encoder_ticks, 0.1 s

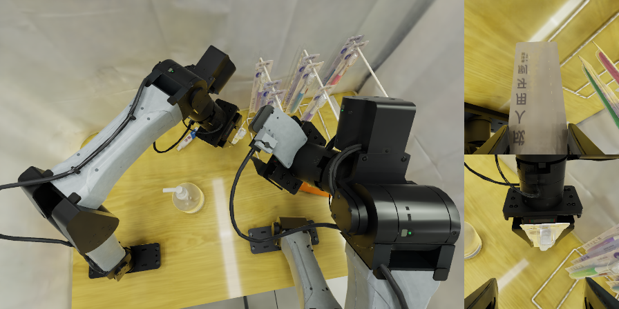R joints -9 50 81 -83 -34 -52, 176 -163 342, 59 47 -66, 74 -64 21, 60. L joints -45 114 111 -73 22 -95, 263 -117 196, -10 -42 -90, 75 -63 21, 40. Camera 39 -88 723, 32 -4 -95, -14 -99 -1
1946,2622,2973,1107,1666,1461,60,1541,3346,3313,1216,2295,966,40

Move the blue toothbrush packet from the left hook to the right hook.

1949,2626,2975,1115,1648,1455,62,1541,3346,3313,1216,2295,966,37
